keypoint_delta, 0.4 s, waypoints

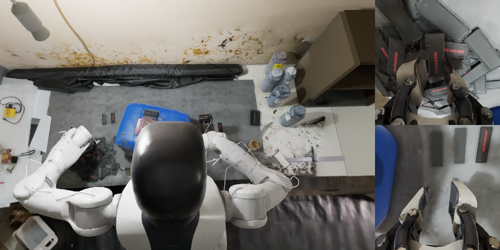R 119 1256 348, -4 93 37, 99 0 11, 33. L -533 1325 287, -15 99 0, 67 11 73, 20. Camera 1351, 1 95 31, 100 -1 0

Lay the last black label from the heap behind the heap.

R500500500496500500505500501 L502498502495499494508502508
